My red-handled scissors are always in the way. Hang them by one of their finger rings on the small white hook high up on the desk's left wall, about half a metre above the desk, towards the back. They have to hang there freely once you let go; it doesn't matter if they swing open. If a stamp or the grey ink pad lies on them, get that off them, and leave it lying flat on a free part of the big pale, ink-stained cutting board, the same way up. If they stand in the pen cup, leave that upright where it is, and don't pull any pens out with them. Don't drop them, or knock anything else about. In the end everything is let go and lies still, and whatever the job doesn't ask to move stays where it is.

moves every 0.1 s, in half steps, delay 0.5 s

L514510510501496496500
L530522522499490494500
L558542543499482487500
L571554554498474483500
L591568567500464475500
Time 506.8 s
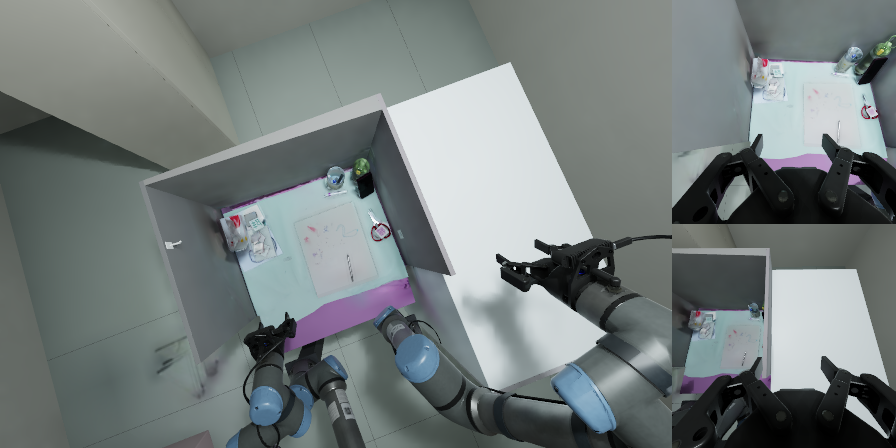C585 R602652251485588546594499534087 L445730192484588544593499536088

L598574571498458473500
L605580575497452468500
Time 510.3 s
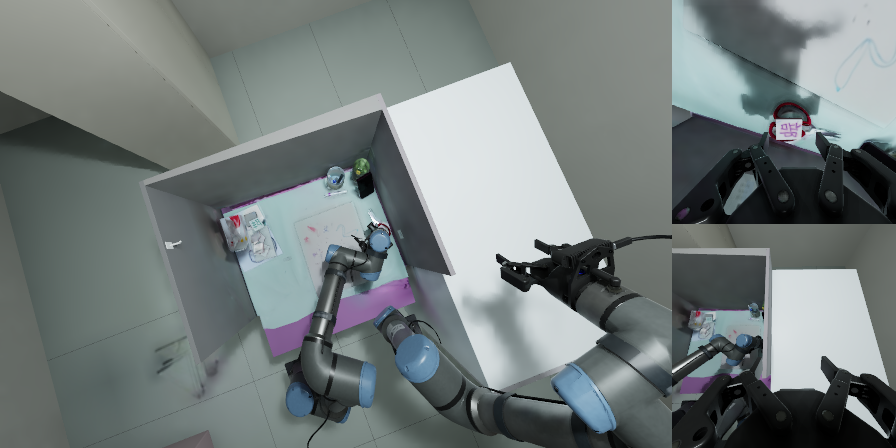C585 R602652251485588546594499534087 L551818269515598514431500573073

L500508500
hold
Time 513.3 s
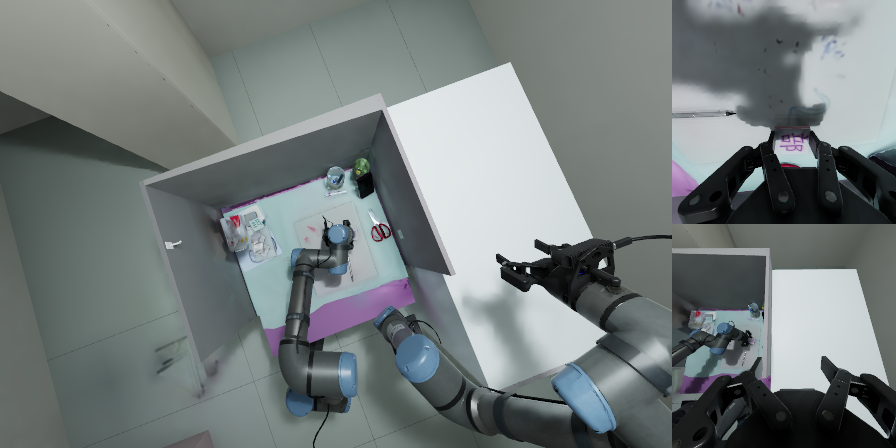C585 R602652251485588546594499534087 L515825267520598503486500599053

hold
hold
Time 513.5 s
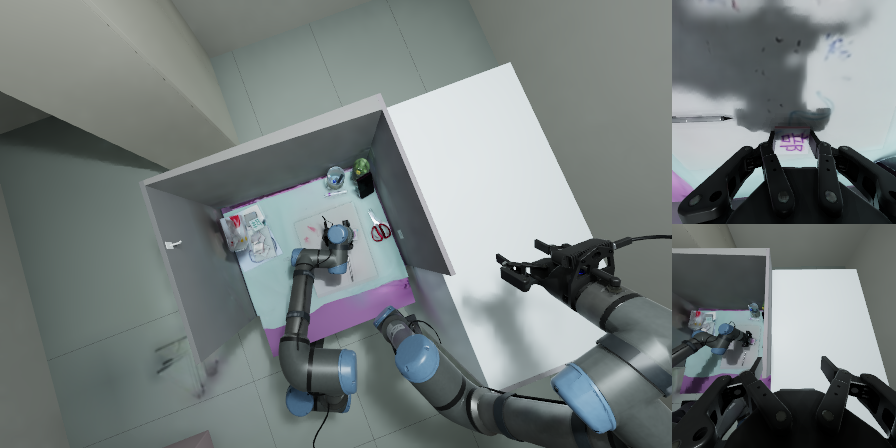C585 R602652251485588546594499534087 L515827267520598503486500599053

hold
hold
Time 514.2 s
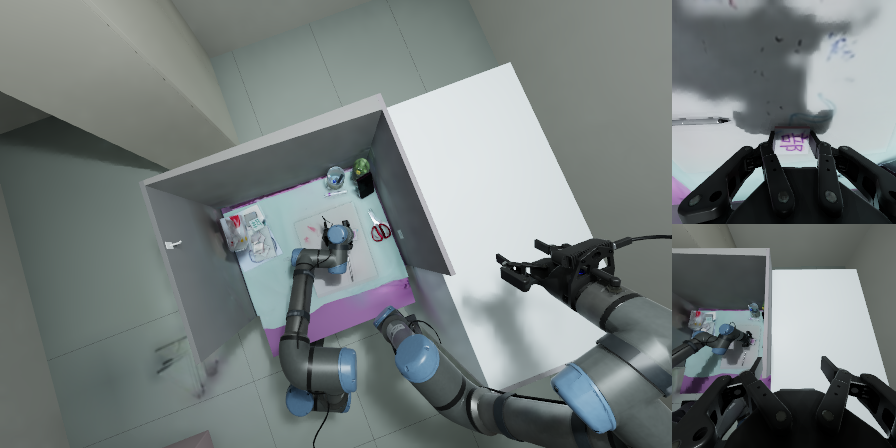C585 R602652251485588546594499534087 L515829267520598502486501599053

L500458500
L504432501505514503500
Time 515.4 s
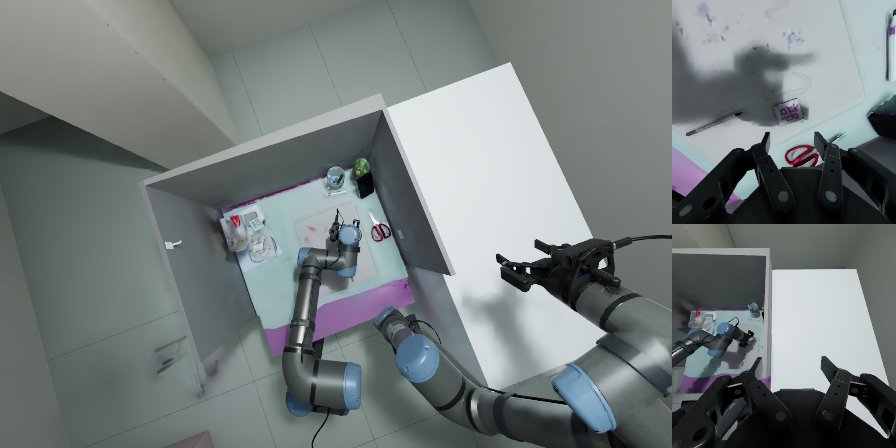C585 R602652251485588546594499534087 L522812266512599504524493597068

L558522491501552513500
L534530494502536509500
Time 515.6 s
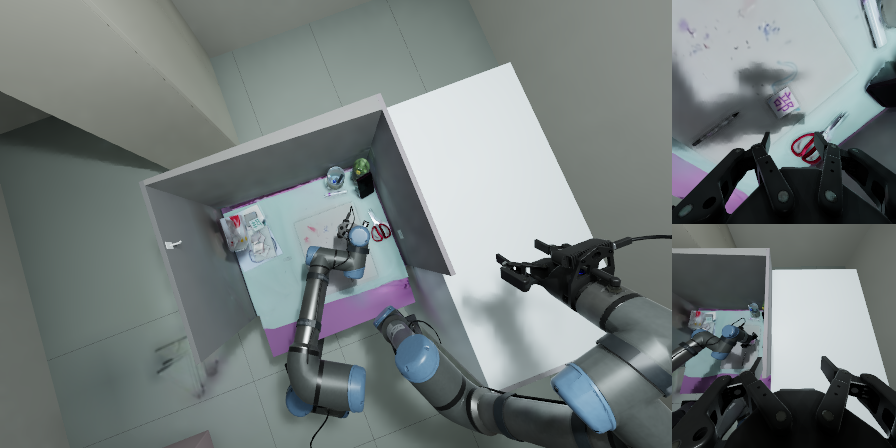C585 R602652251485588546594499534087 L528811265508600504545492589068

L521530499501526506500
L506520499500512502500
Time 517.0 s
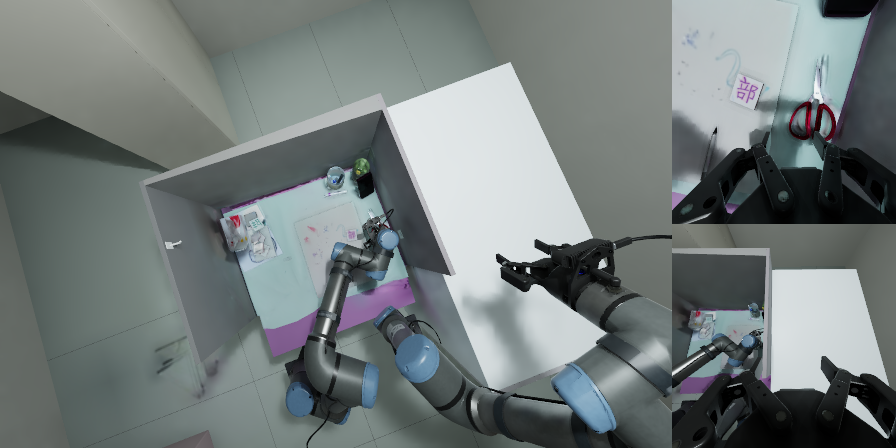C585 R602652251485588546594499534087 L544819263496600506585500553059

L500520500
L500514498
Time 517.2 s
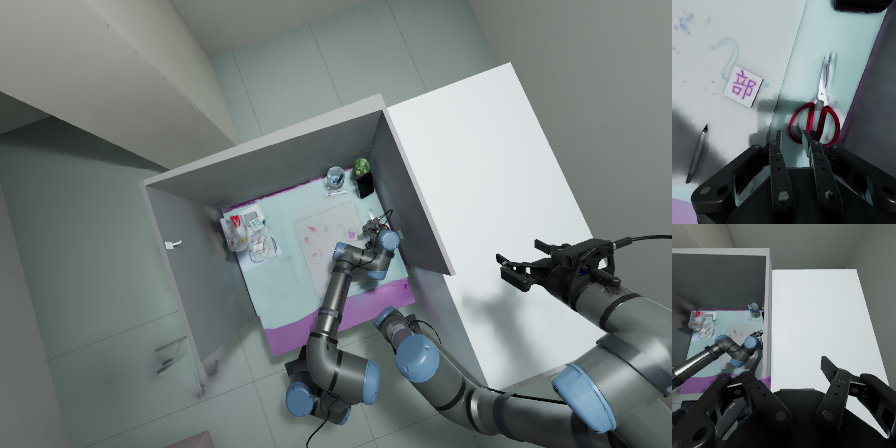C585 R602652251485588546594499534087 L545824262496600506581500558031

L500506498
hold
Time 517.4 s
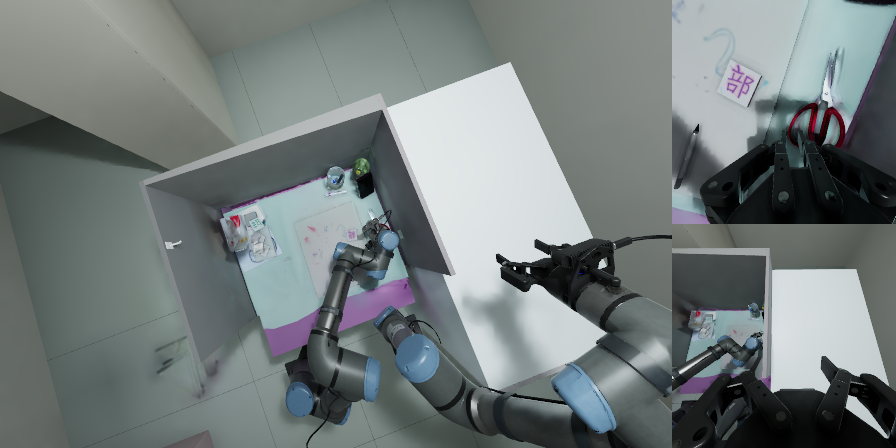C585 R602652251485588546594499534087 L545827262496600506580500559020

hold
hold
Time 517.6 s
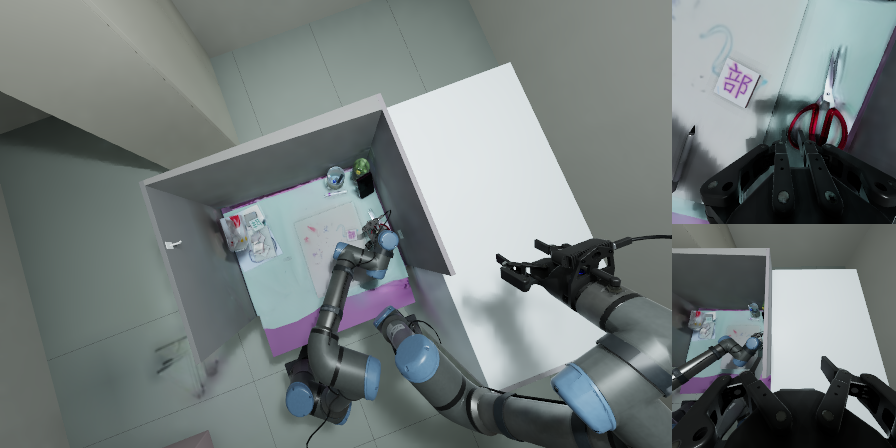C585 R602652251485588546594499534087 L545829263496600506580500560020

L500500500500500500480
L500500500500500500480
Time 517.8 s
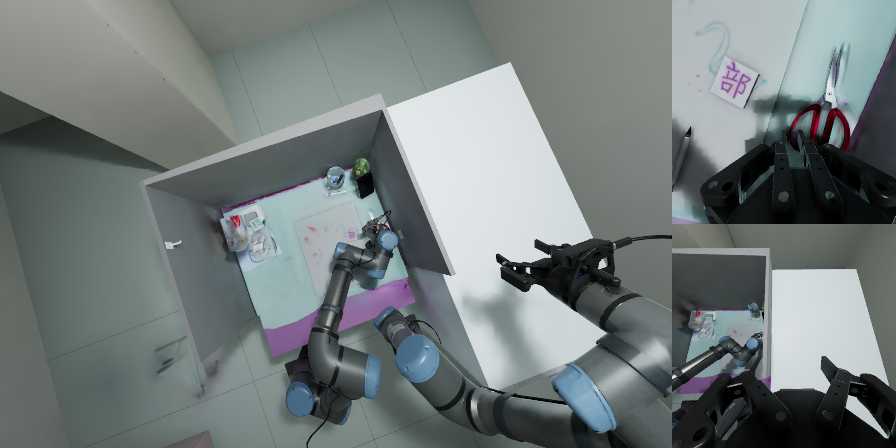C585 R602652251485588546594499534087 L545830263496600506580500560020

L500500500500500500481
L500500500500500500492
L500500500500500500492
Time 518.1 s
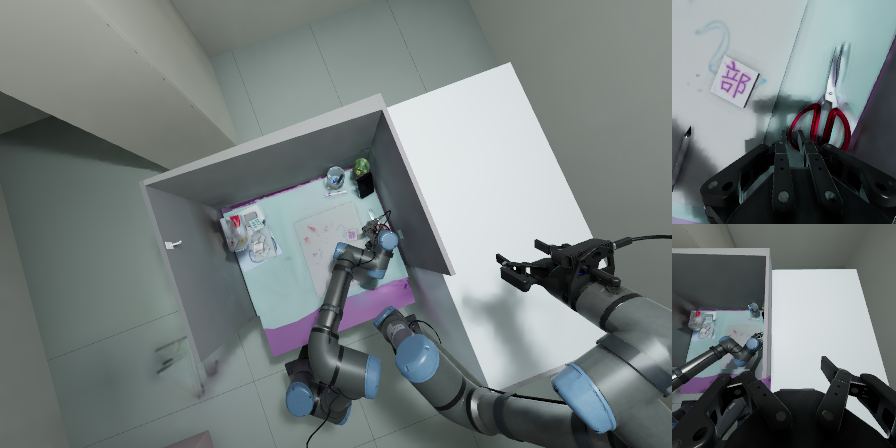C585 R602652251485588546594499534087 L545830262496600506580500559020

L500500500500500500492
hold
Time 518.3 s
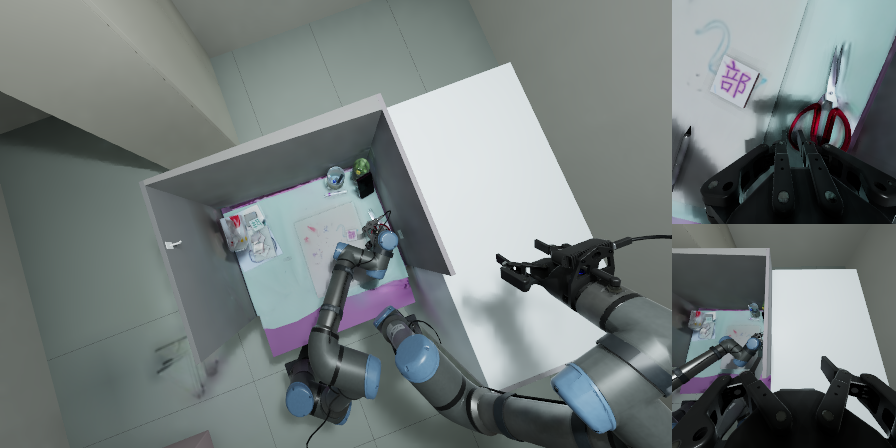C585 R602652251485588546594499534087 L545830262496600506580500559014

hold
hold
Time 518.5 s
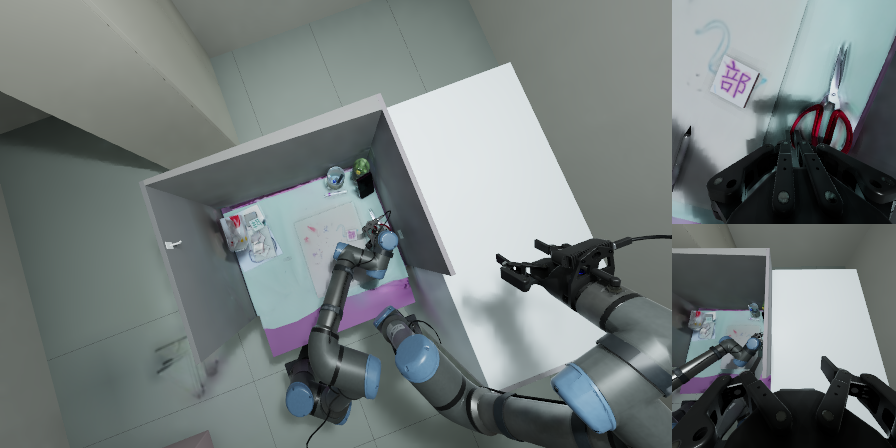C585 R602652251485588546594499534087 L545830262496600506580500559009

hold
L498484500
L498470500
L490442498501500486492
L486426499503500472492
L479430495503500470492
L483446496503500478492
L488472497502500490492
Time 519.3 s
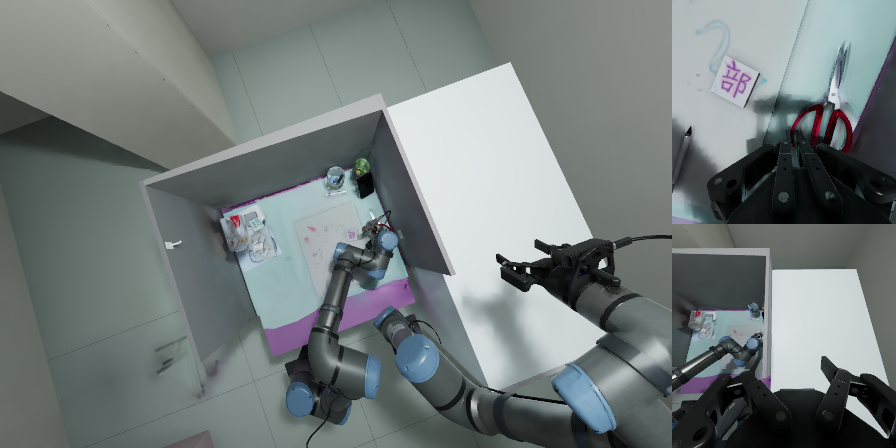C585 R602652251485588546594499534087 L545829262496600505580500559009

L494486501
hold
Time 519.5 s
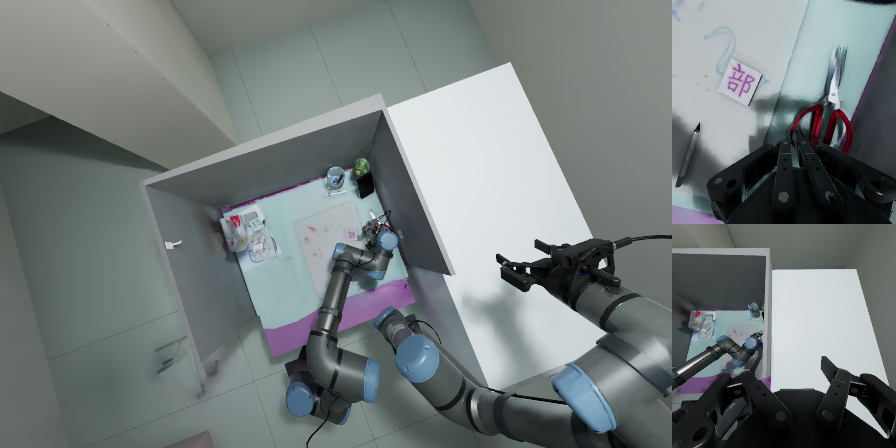C585 R602652251485588546594499534087 L544824262500600506580497559009

hold
hold
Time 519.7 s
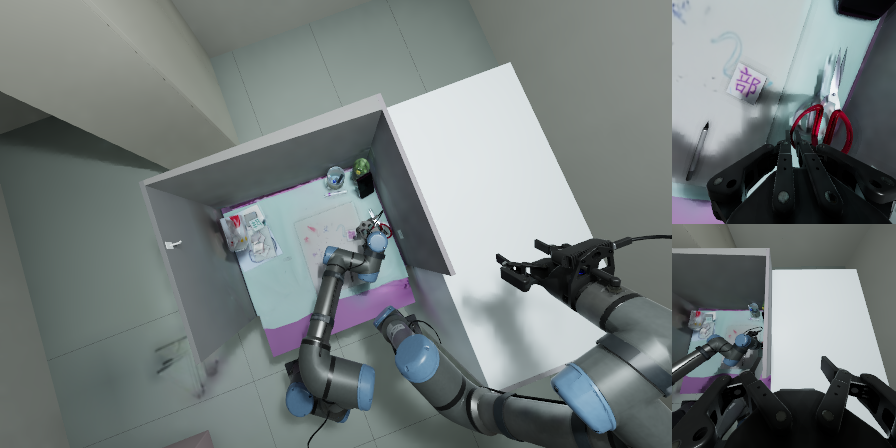C585 R602652251485588546594499534087 L543818261509599506580489559009

L484486496
L470474489
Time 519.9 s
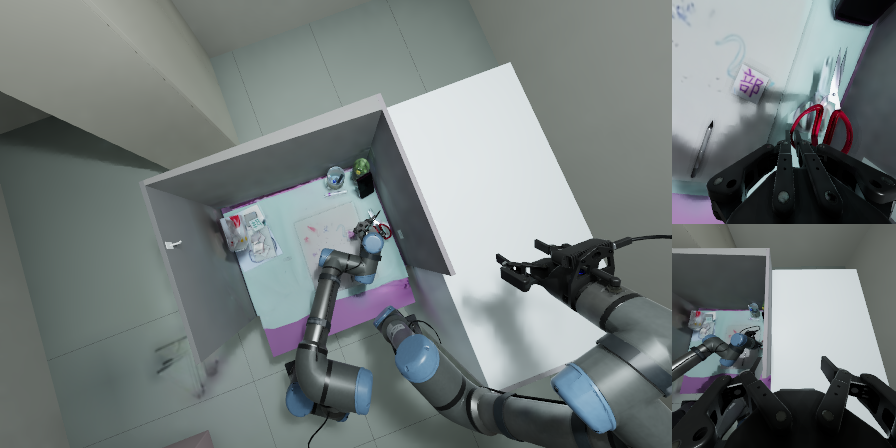C585 R602652251485588546594499534087 L542816261513599507579486559009

L441454480499506498492
L426442474499512496492
L404428473498530493492
L395420473498544491492
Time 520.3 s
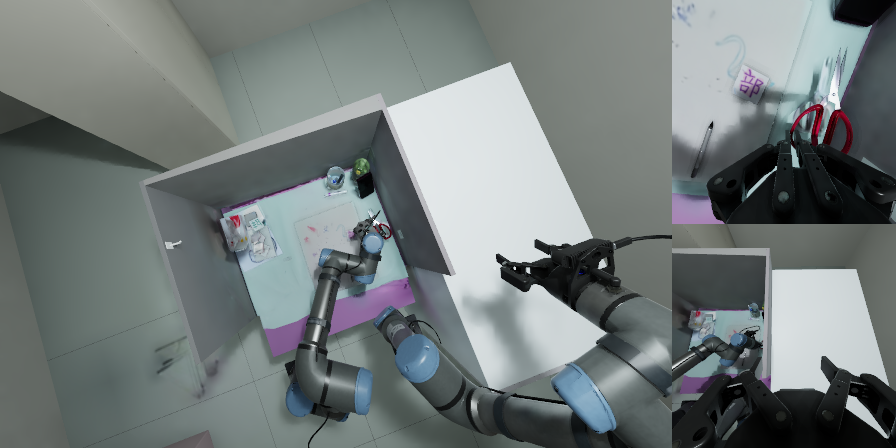C585 R602652251485588546594499534087 L541815261513599507579486559009

L384418478496560491492
L385420481495564488492
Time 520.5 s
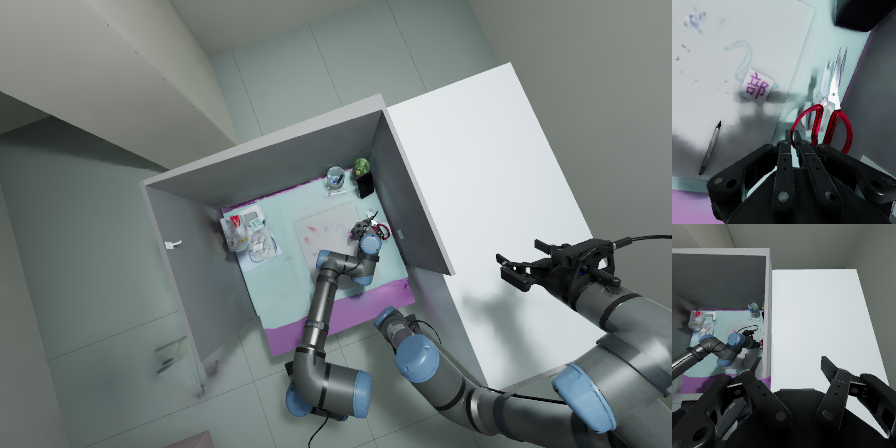C585 R602652251485588546594499534087 L538813260513599507580485559009

L385426489491570487492
L386428493489570487492
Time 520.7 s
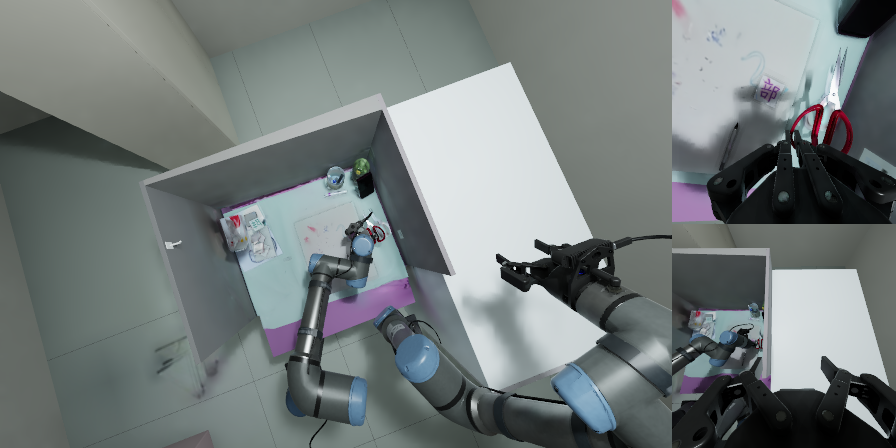C585 R602652251485588546594499534087 L531807257515599506582484555009

L391434500486572488492
L392442503484572490492
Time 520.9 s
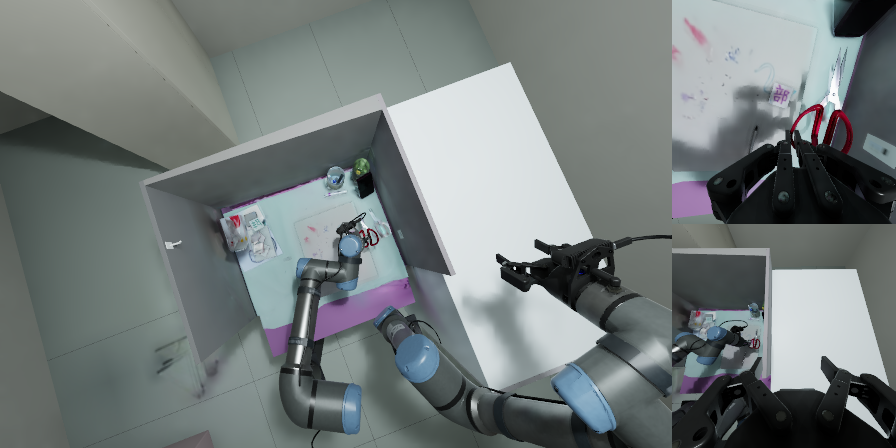C585 R602652251485588546594499534087 L521800255518598503589483542009

L397448508481572493492
L397452508478570497492
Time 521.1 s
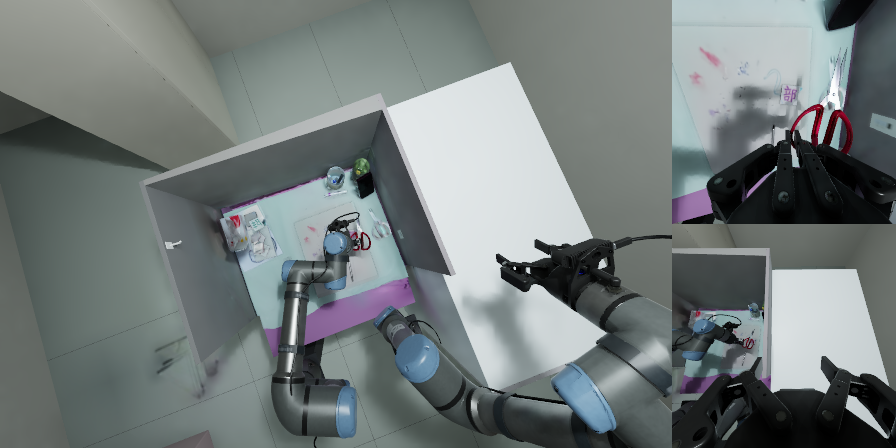C585 R602652251485588546594499534087 L510793253521598497595480523009

L399454511475570500492
L398454512475570502492
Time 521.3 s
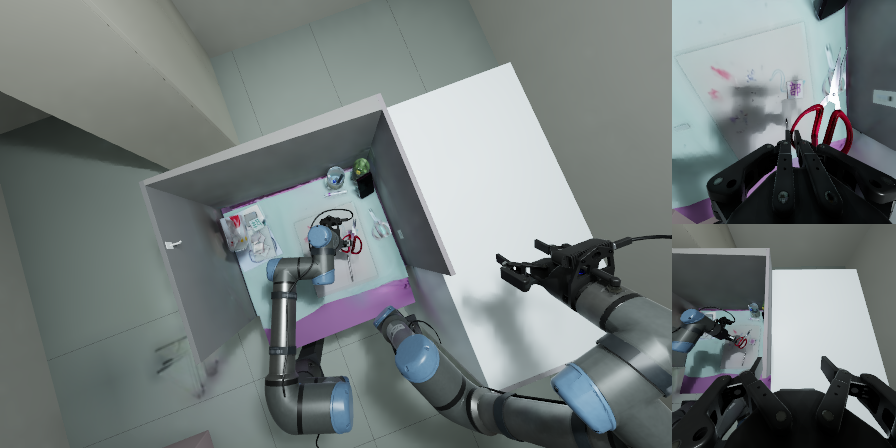C585 R602652251485588546594499534087 L500786253523596488597477501009

L399456517476570506492
L399456517475570510492
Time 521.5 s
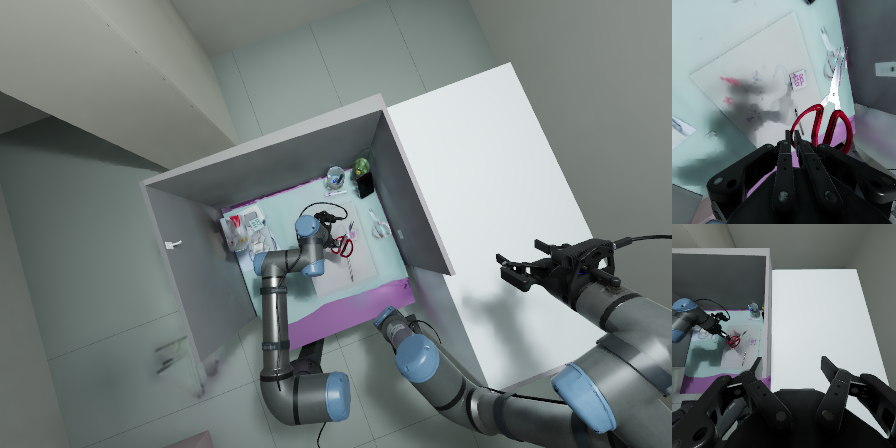C585 R602652251485588546594499534087 L490780253522595478594473480009

L399456517476568515492
L403456518475568517492
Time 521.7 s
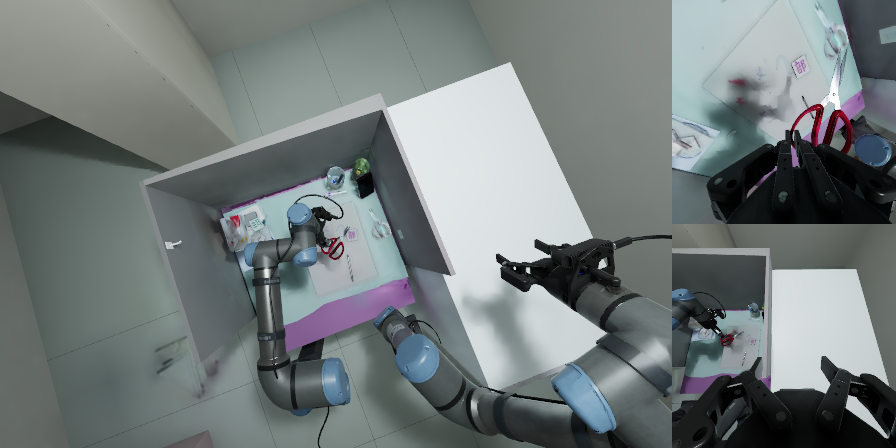C585 R602652251485588546594499534087 L481776254517593467588471462009

L401454519478568522492
L400452523479568526492
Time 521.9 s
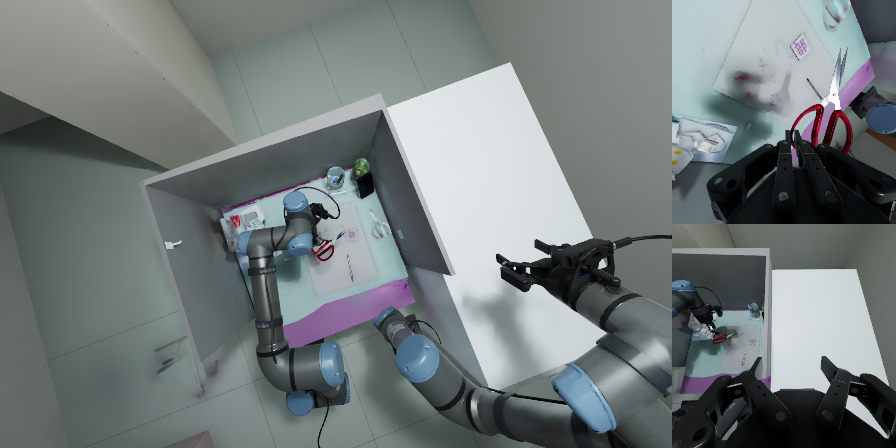C585 R602652251485588546594499534087 L472771255507590457578468446009

L395450524482566531492
L395448526486566532492
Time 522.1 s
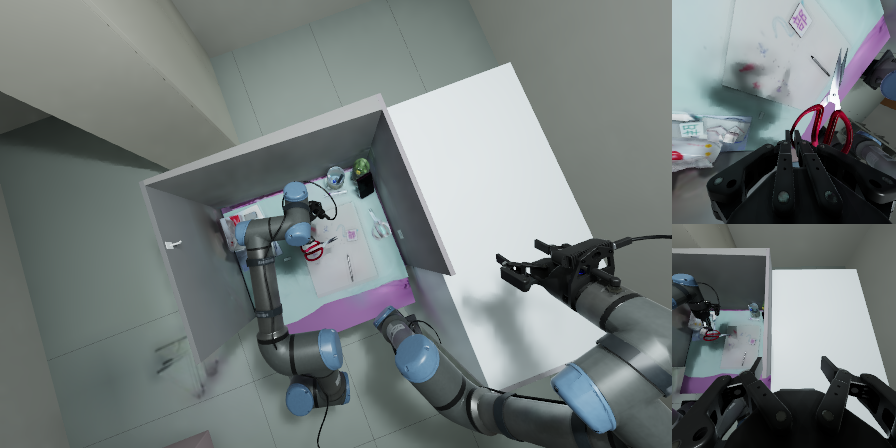C585 R602652251485588546594499534087 L462767257494587450565466432009

L388442529490564535492
L385432532493564537492
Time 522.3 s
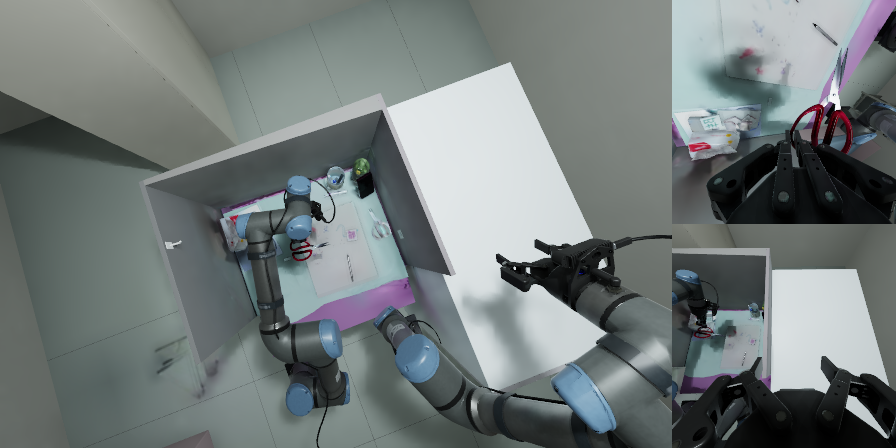C585 R602652251485588546594499534087 L453762258478582447552464422009

L380428535494552540492
L377428532495542538492
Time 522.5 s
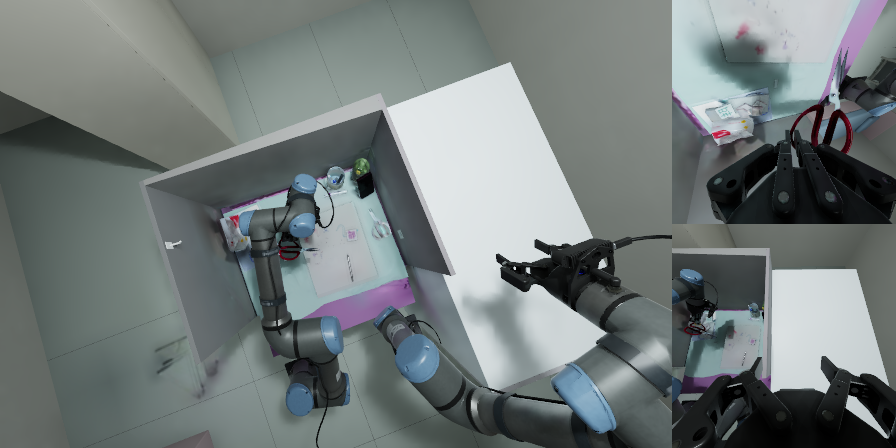C585 R602652251485588546594499534087 L443758260460576449537463415009

L377426534494522534492
L379428534493510529492
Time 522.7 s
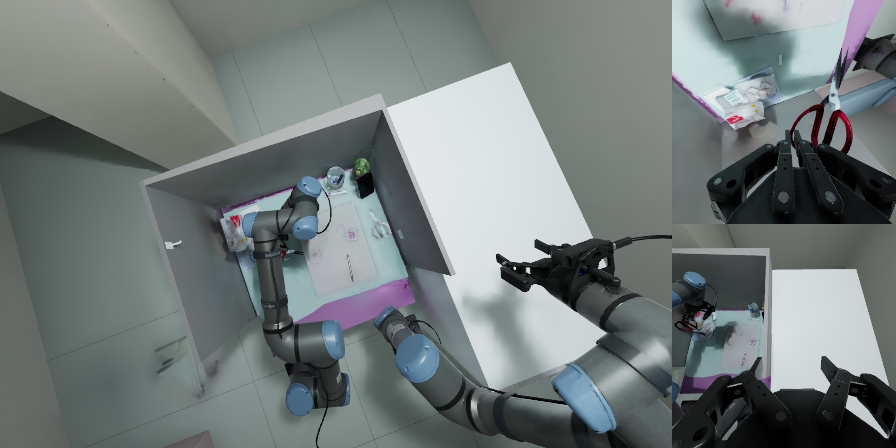C585 R602652251485588546594499534087 L433753263442569456523462410009

L380428537495500521492
L381434539497500514492
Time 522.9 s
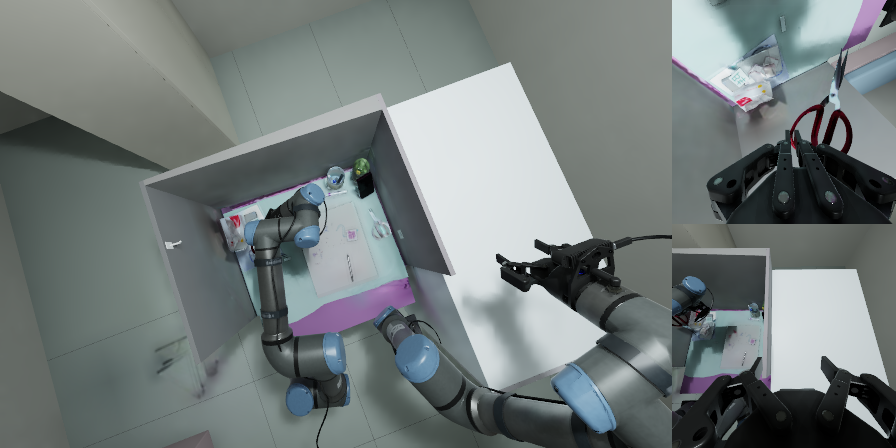C585 R602652251485588546594499534087 L423747266427560468509462408009

L397440535499500506492
L412450532
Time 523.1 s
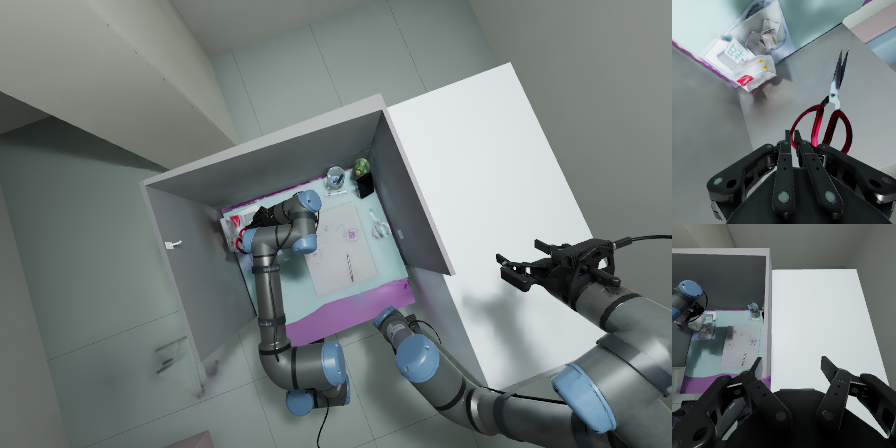C585 R602652251485588546594499534087 L411740269417550477503462408009

L437466522
L453478517
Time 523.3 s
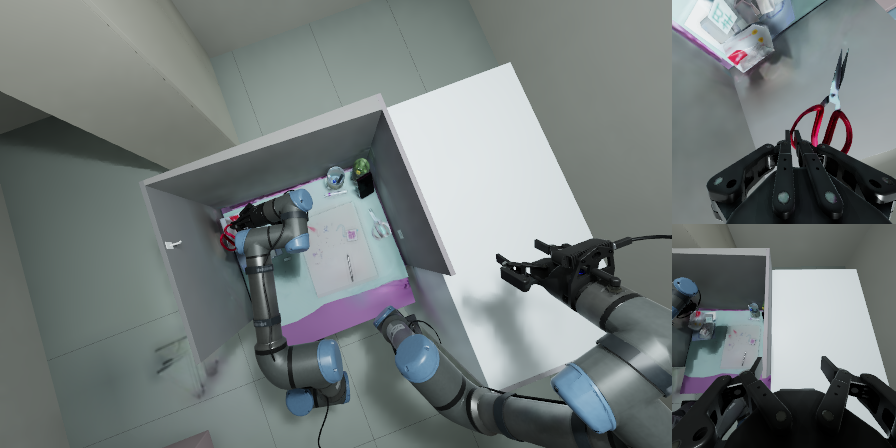C585 R602652251485588546594499534087 L400733272412542478504461408009

L480492507
L491498504
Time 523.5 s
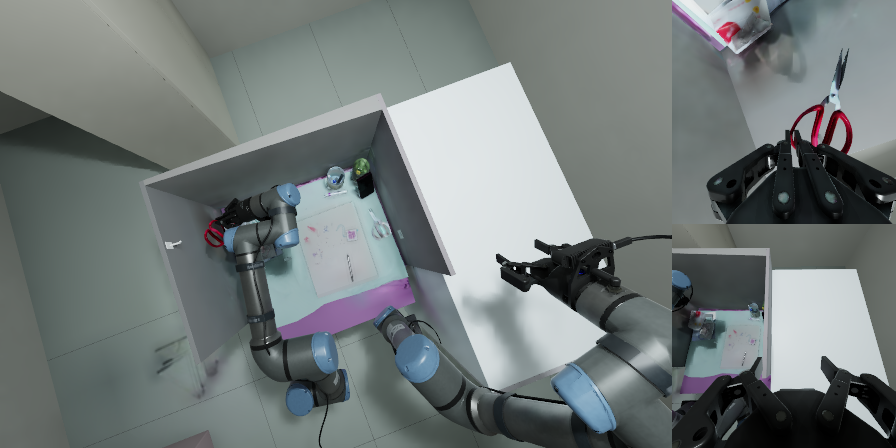C585 R602652251485588546594499534087 L390727275411539477506460409009

hold
hold
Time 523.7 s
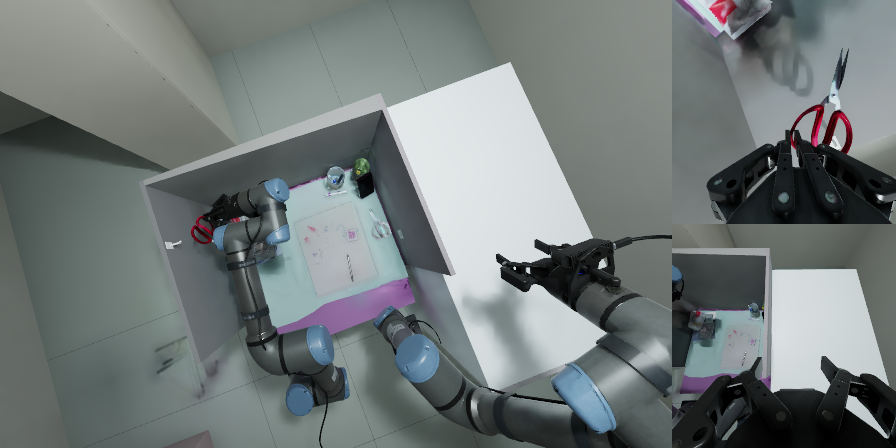C585 R602652251485588546594499534087 L382722278411539477506460409009

hold
hold
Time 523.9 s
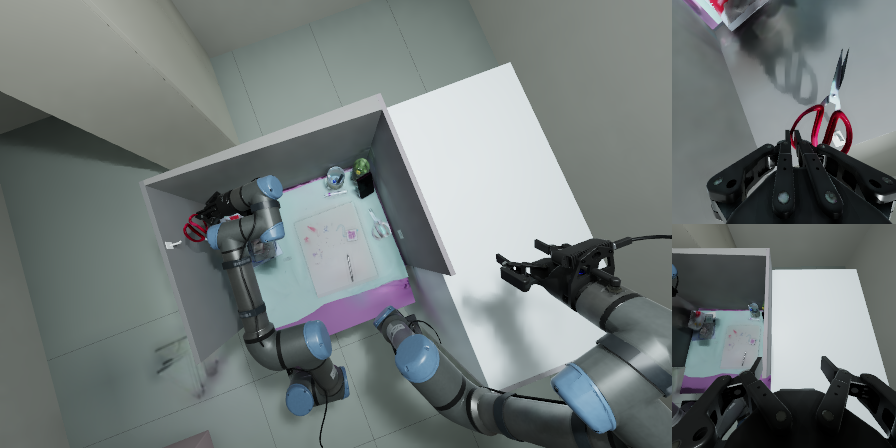C585 R602652251485588546594499534087 L379720279411538477506460409009

hold
hold
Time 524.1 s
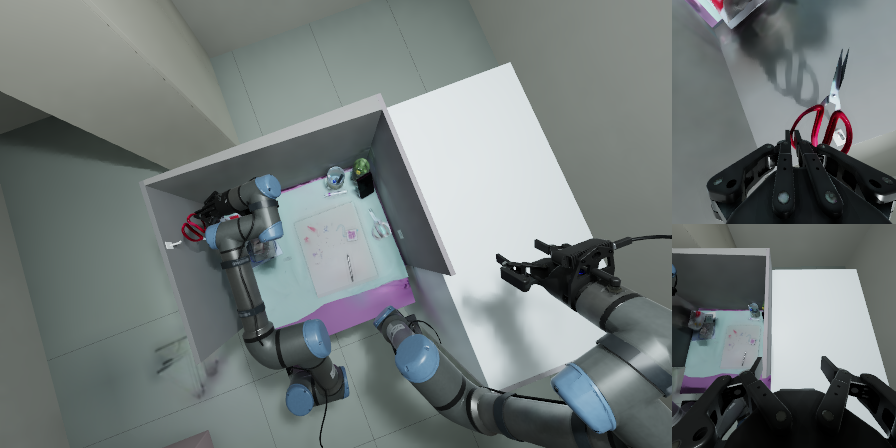C585 R602652251485588546594499534087 L378720279411538477506460409009

L495500488
L487496476
L477492468
L471486468
L469492476
L469494482
L474496488
